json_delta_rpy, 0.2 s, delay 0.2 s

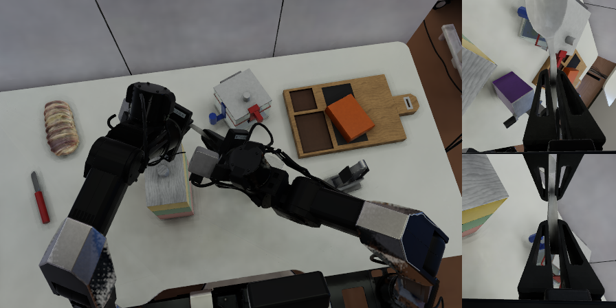R 357 71 216, 78 50 -37, 61 -49 62, 11. L 391 107 211, 50 -42 -76, 58 -49 65, 9. Camera 71 65 922, 32 -5 -95, -15 -99 0

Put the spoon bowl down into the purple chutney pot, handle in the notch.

{"right": {"grip": 0.00}, "left": {"grip": 0.34}}
